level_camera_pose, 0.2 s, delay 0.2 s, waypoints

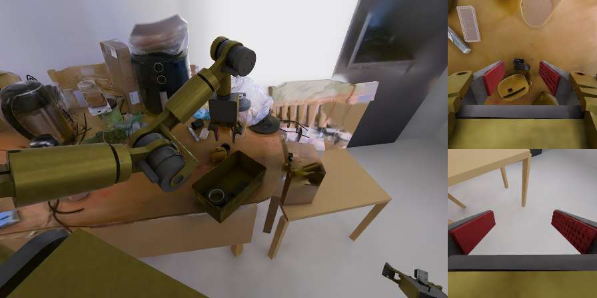R 621 813 271, 33 69 64, 91 -4 -42, 83. L 7 514 638, 4 98 18, 98 0 -21, 58. Base. Head 24 42. Camera 578, 0 66 75, 100 0 0
R655703318533569564591496458083 L502628410504598518598500479058 B500500500 E500500

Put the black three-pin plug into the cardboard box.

L502634409504598518598500479057 E499500
